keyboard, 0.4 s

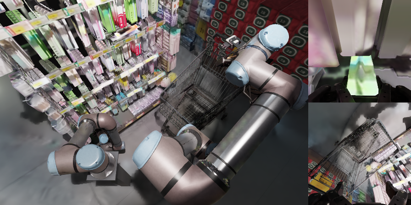R 351 567 561, 2 87 49, -100 1 2, 88. L -612 1561 661, -48 66 58, 77 0 64, 60. Camera 1797, -1 84 54, 100 2 0

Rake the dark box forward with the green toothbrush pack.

L> d24 r3 s5 k3 q2 l3 x21
